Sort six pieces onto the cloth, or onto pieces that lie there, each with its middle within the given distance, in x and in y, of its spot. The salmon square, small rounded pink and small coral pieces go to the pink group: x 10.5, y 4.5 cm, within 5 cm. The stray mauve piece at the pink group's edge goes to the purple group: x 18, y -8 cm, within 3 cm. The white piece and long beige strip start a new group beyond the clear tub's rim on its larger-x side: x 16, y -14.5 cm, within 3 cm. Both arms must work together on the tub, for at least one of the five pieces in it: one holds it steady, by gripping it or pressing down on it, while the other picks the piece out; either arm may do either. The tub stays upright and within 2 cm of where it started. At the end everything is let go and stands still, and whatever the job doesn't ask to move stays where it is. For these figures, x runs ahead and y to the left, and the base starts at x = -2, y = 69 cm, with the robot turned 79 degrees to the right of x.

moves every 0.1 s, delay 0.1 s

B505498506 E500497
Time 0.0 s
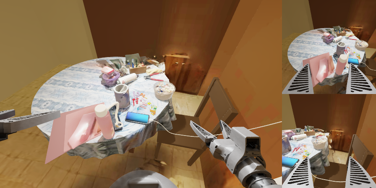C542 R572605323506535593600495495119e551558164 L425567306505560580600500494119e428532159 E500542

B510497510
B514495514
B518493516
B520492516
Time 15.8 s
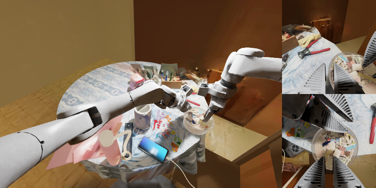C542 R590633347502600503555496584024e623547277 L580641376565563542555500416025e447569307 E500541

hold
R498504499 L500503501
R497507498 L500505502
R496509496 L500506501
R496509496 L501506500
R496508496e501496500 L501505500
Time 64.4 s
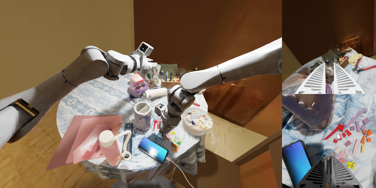C542 R530658336498599511583496556015e601532305 L521580411552535577570534437023e405557298 E500541

R502485513499513500500
R504489522498518500500
R505492527498520499500
R506496529498520499500
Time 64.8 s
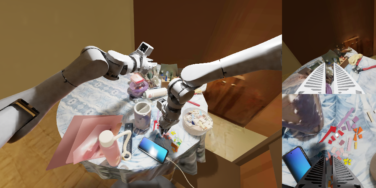C542 R532653342501600507593497537019e600530306 L521580411552535577570534437023e405557298 E500541

R505499529498520499500
R506503526498520499500
R504504522498517499500
R503504515499513499500
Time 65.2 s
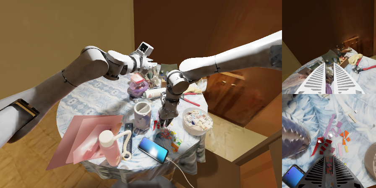C542 R535653352503600503599496512019e597532308 L521580411552535577570534437023e405557298 E500541

R502506511499511500500
R501508508499510500500
R502508507499509500500
R500507506499507500500
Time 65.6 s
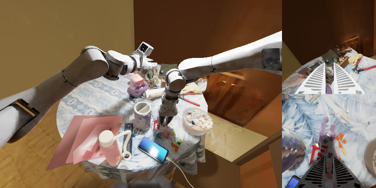C542 R536655355504600502600496500019e595534308 L521580411552535577570534437023e405557298 E500541

R500505505499505500500e494501503
R500505503
R501506502
R500505503
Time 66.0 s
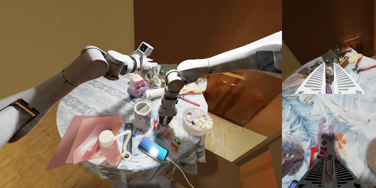C542 R536657356504600500600496495019e594535309 L521580411552535577570534437023e405557298 E500541

R501506501
R501505501
R501503501
R501503501
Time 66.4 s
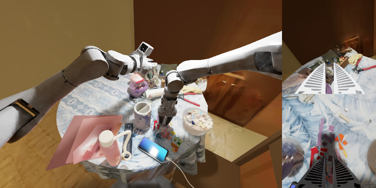C542 R536658357504600500600496495019e593535309 L521580411552535577570534437023e405557298 E500541

R501502500
R501502500
hold
hold
hold
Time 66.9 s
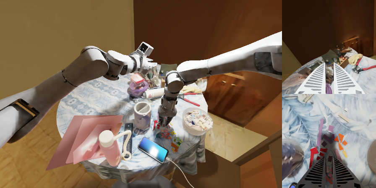C542 R536658357504600500600496494019e593536309 L521580411552535577570534437023e405557298 E500541

R502502500500501500500
R504503500500502500500
R503504500
R501504499
R500503500
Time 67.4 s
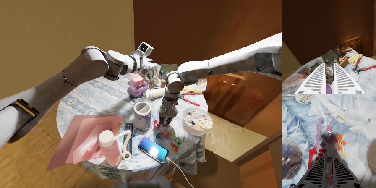C542 R537659357504600500600496493019e594536309 L521580411552535577570534437023e405557298 E500541

R501502500
hold
hold
R500501500500500500495
R500502500500500500495
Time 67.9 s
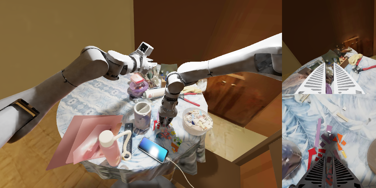C542 R537660357504600500600496493018e594536309 L521580411552535577570534437023e405557298 E500541

R500502500500500500495
R500501500500500500495
R500501500500500500495
R500501500500500500495
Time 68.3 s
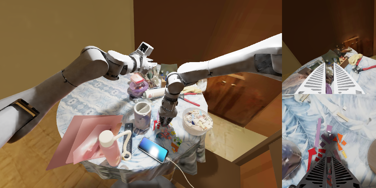C542 R537660357504600501600496493012e594536309 L521580411552535577570534437023e405557298 E500541

R500501500500500500495
R500494500500500500495
R500488500500500500508
R501484509501495500500
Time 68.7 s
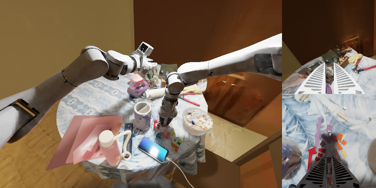C542 R537659356504600500600496493012e594536309 L521580411552535577570534437023e405557298 E500541

R501482519502489500500
R500485530504484501500
R499488537504483501500
R500492524502489500500
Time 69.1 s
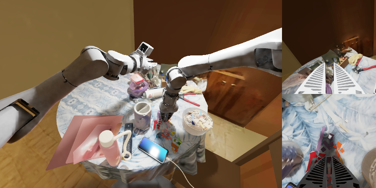C542 R538654367503600506599496511012e591534310 L521580411552535577570534437023e405557298 E500541

R499497520502490500500
R499501522502489501500e487512504
R498501521501489501500e486513504
R500503509500494500500
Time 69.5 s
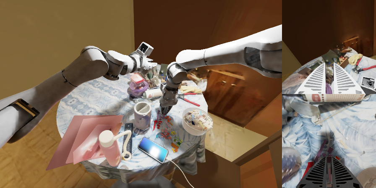C542 R539653375502600510597496523012e587536312 L521580411552535577570534437023e405557298 E500541

R499505507500494500500
R498505509501493501500
R497505507501493501500
R498504506500495501500
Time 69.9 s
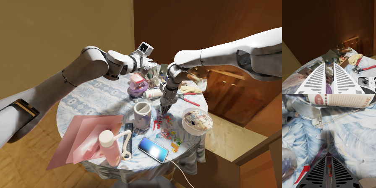C542 R539655379501599511595495532012e583538313 L521580411552535577570534437023e405557298 E500541

R498503505500496501500
R498502503500497500500
R498503500
R499505499
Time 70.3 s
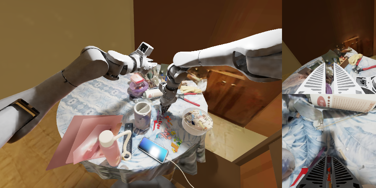C542 R539656381500599512593495537012e581540313 L521580411552535577570534437023e405557298 E500541

R500506499
R500505499
R500503499
hold
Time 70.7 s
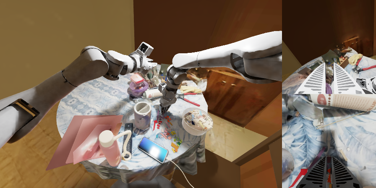C542 R539658381500599512593496537012e581541313 L521580411552535577570534437023e405557298 E500541

hold
hold
R501489499500500500519
R502477498500500500519
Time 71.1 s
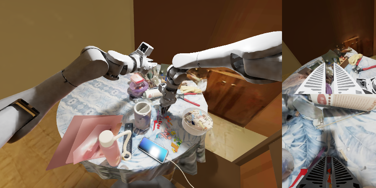C542 R539658380500599512593496537018e582539313 L521580411552535577570534437023e405557298 E500541

R510458495500500500512
R517446492
R520439492
R519438493e530469487
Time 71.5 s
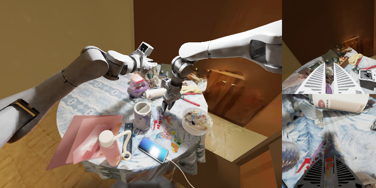C542 R544641376500599511593496538029e589530311 L521580411552535577570534437023e405557298 E500541

R512460497e518484491
R505484500
R500496500
R499496501
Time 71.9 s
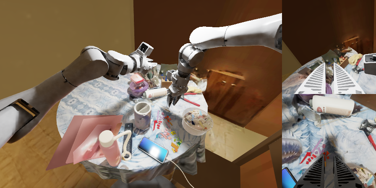C542 R547632375500599511593496537029e595525309 L521580411552535577570534437023e405557298 E500541

R499496501
R498496501
R499497501
hold
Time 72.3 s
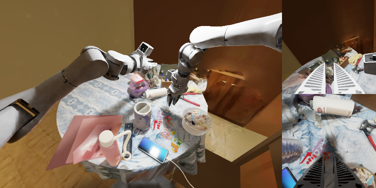C542 R547631375500599512593496537029e595525309 L521580411552535577570534437023e405557298 E500541

hold
hold
hold
hold
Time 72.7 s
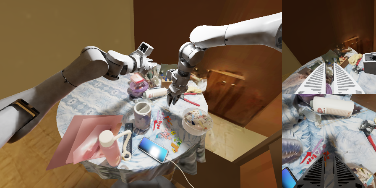C542 R547631375500599512593496537029e595525309 L521580411552535577570534437023e405557298 E500541

hold
hold
hold
hold
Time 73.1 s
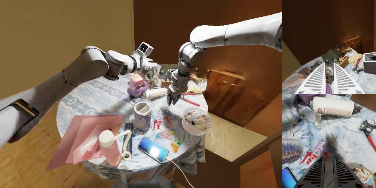C542 R547631375500599512593496537029e595525309 L521580411552535577570534437023e405557298 E500541

hold
hold
hold
hold
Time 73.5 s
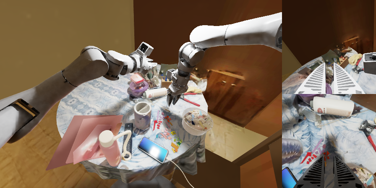C542 R547631375500599512593496537029e595525309 L521580411552535577570534437023e405557298 E500541

done
